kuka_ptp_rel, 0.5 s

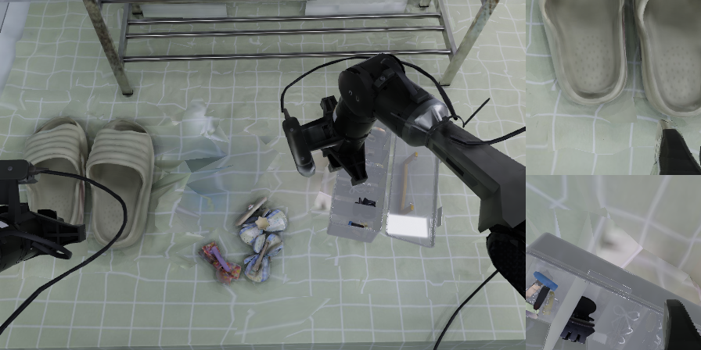R joints 30 118 -99 3 69 -77, 376 -68 92, 10 7 -99, 95 29 11, 19. L joints 21 56 -39 -16 48 24, 237 336 168, 50 0 -86, 2 -100 1, 20. Camera 9 49 761, 45 0 -89, -1 -100 0

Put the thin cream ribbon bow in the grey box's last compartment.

R: PTP_REL {A1 7.24, A2 2.90, A3 -3.80, A4 -0.01, A5 -0.51, A6 -11.17}
R: GRIP(20.8)
L: GRIP(19.4)
